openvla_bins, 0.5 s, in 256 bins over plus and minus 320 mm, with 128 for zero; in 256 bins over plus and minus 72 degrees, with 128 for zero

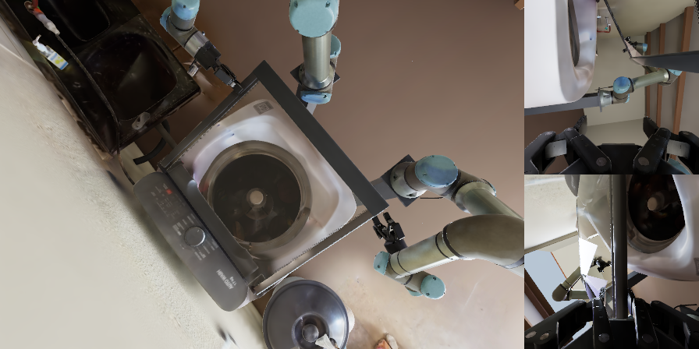R -81 -302 1015, 70 67 24, 7 -40 91, 35. L 453 151 1131, -43 -90 12, 13 -19 -97, 88. Camera 1806, 0 -18 -98

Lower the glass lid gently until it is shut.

133 126 137 125 123 128 102 128 128 128 128 128 128 255
